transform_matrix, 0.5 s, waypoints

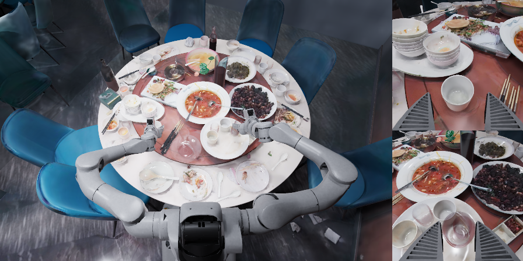R 591 -246 299, 63 15 -76, 21 -98 -2, 58. L 681 264 151, 72 4 -69, 6 -100 0, 93. Camera -164 17 1430, 54 -1 -84, -3 -100 0
right matrix: 0.747 0.212 0.630 0.591 0.150 -0.977 0.151 -0.246 0.648 -0.018 -0.762 0.299; gripper: 0.058
left matrix: 0.692 0.061 0.719 0.681 0.044 -0.998 0.043 0.264 0.721 0.002 -0.693 0.151; gripper: 0.093

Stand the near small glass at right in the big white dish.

right matrix: 0.774 0.190 0.603 0.579 0.149 -0.982 0.118 -0.262 0.615 -0.001 -0.789 0.280; gripper: 0.053
left matrix: 0.693 0.062 0.719 0.681 0.044 -0.998 0.043 0.264 0.720 0.002 -0.694 0.150
